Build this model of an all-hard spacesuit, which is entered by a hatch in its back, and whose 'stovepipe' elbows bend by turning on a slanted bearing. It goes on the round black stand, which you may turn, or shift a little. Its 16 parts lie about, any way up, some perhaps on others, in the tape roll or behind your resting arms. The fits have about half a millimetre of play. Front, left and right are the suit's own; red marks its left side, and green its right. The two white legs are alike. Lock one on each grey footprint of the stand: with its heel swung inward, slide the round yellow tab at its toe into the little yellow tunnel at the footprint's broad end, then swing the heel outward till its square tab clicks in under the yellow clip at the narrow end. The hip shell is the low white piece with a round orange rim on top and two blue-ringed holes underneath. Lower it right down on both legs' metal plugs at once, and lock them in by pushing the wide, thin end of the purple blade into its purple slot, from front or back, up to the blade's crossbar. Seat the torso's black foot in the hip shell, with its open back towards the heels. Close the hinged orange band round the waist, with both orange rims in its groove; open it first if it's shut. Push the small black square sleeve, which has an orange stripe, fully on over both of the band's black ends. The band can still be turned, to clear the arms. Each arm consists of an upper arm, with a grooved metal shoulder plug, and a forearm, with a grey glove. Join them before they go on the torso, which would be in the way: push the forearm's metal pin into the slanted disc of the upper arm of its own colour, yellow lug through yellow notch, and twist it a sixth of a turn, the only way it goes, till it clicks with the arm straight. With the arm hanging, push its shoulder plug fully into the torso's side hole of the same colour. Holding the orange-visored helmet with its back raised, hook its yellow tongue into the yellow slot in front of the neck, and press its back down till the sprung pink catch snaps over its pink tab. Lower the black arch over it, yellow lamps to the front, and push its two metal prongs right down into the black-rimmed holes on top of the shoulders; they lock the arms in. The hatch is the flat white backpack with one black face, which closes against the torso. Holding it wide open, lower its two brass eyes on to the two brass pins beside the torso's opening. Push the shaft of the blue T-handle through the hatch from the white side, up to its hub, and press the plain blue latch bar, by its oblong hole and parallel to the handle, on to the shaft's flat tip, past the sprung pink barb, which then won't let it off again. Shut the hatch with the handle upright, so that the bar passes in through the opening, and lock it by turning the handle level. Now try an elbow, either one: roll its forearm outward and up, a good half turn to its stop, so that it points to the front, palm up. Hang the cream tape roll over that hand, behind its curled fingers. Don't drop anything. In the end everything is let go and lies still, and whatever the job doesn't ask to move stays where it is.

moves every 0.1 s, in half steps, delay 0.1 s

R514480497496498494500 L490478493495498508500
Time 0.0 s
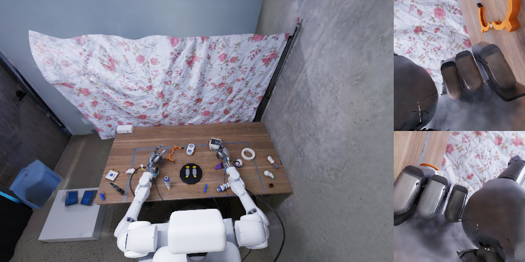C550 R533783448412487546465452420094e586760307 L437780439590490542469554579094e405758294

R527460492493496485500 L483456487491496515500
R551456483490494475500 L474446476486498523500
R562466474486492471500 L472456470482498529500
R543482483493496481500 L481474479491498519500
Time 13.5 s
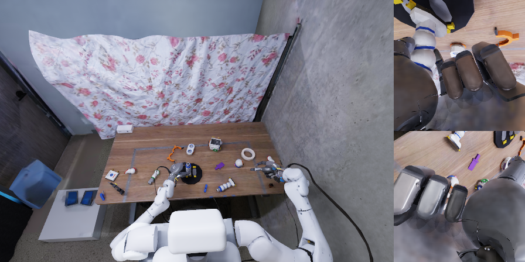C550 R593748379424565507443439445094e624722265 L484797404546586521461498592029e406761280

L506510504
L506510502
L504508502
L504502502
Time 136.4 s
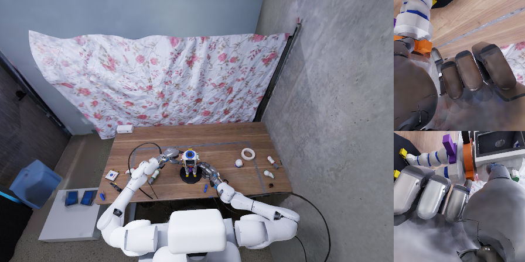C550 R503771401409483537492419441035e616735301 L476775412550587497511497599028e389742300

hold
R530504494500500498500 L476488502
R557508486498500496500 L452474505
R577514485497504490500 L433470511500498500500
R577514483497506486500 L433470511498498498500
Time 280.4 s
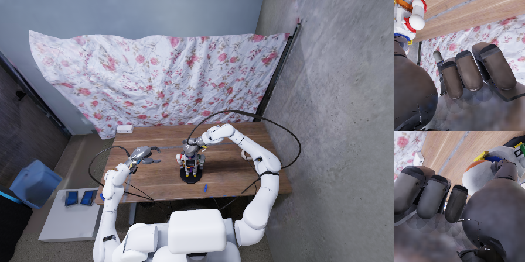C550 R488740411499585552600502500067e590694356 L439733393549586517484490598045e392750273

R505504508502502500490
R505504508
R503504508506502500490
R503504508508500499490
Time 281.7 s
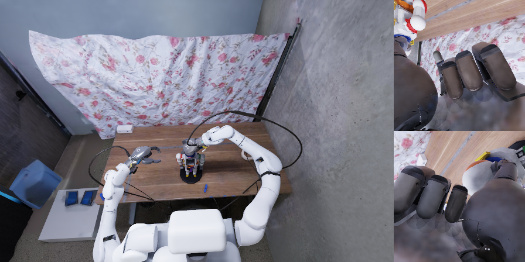C550 R488740412498583555600502500067e591694355 L439733393549586517484490598045e392750273

R501500492
R501500490
R501496490
R501494492
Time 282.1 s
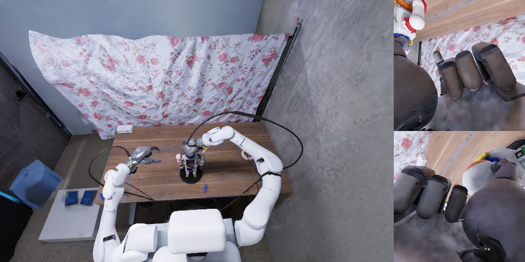C550 R488740411498583555600502500067e592694355 L439733393549586517484490598045e392750273

R499492492
R499490492
R498492496
R498496498
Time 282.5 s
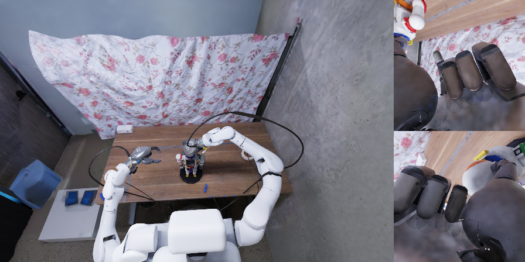C550 R488739410498583555600502500067e593693354 L439733393549586517484490598045e392750273

hold
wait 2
R500496498514500499490
R500496496528500500490
R499500486532498500490
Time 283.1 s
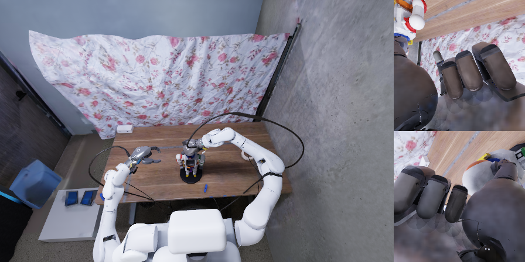C550 R489737411499577564600502499067e595695353 L439733393549586517484490598045e392750273

R499504484532498500490
R499504484532498500490
R499504482532498500490
R499506482532498500490
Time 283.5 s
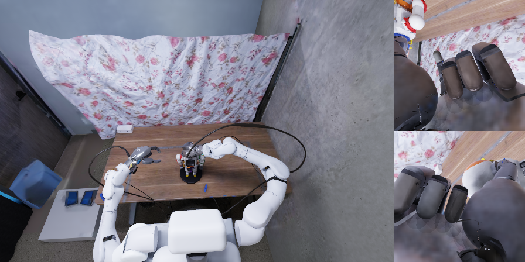C550 R489736410499555583600502499067e602701347 L439733393549586517484490598045e392750273

R499508482530498500490
R499510482530498500490
R499508482530498498490
R499512480530498498490
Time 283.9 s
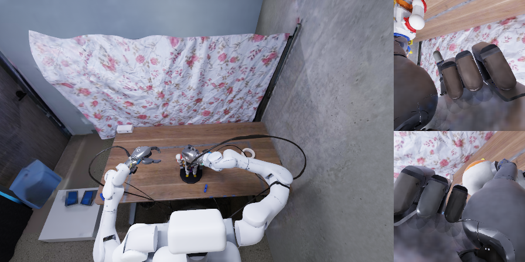C550 R490735410500535594600501500067e605706342 L439733393549586517484490598045e392750273

R497512482530498500490
R497518482514498499490
R497520484
R500506496
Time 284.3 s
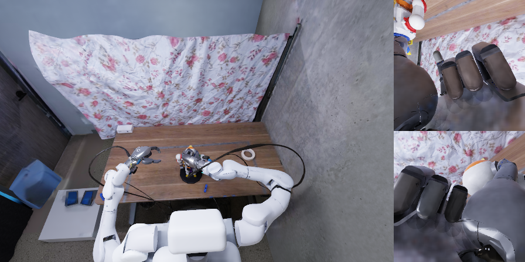C550 R489737407499522597600501501067e607710339 L439733393549586517484490598045e392750273

R500504498
R500504498
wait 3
R500504502
R500508506
R500510506
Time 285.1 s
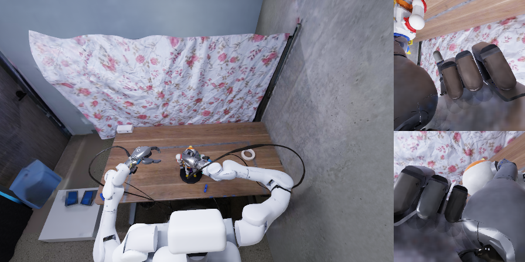C550 R489737408499522598600501501067e607711339 L439733393549586517484490598045e392750273

R500514506
R500514506
R500500500500500500490
R500500500
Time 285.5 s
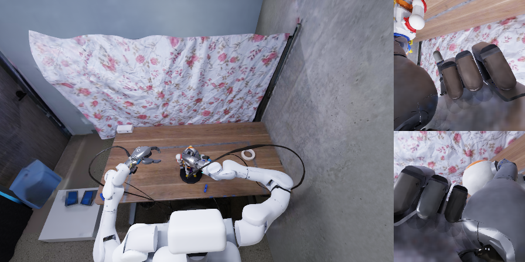C550 R489738409499521598600501501067e607711339 L439733393549586517484490598045e392750273

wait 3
R500500498
R500500494
R501500490
R499500488
R499496490
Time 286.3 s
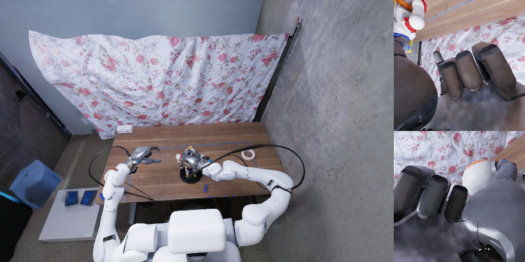C550 R489738407499521598600501501067e607711339 L439733393549586517484490598045e392750273

R499494492
R501492492
R501490492
R500490496
